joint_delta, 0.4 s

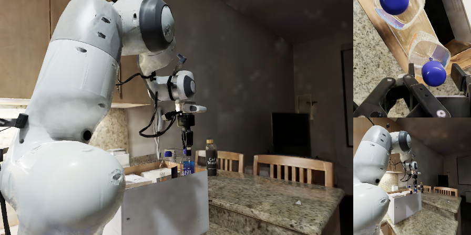R joints 4 15 22 -98 -5 111 65, 576 259 330, -1 -1 -100, 60 80 -1, 55. Camera -91 -343 460, 71 70 3, 70 -71 -4

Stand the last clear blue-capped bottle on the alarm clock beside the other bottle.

R504483502626508364494532
